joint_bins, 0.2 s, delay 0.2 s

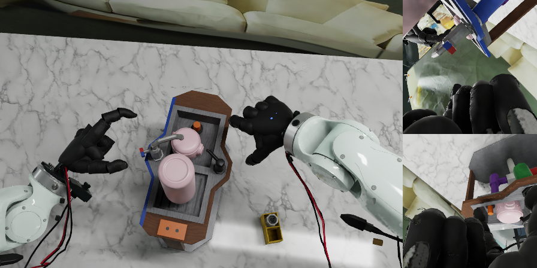R joints 12 -32 -19 -107 -5 -7 21, 466 -112 291, -30 39 -87, -90 -42 13, 65, tips -10 -107 197, -3 -188 195, -10 -138 116, 11 -132 107, 20 -121 92. L joints -16 -25 63 -113 -26 -29 52, 426 133 308, 0 -99 12, 100 0 -5, 84, tips -37 105 195, -31 207 200, -10 135 108, 3 134 100, 19 124 93. Camera 168 -31 1122, 34 3 -94, 8 -100 0

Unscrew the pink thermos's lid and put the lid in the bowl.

done
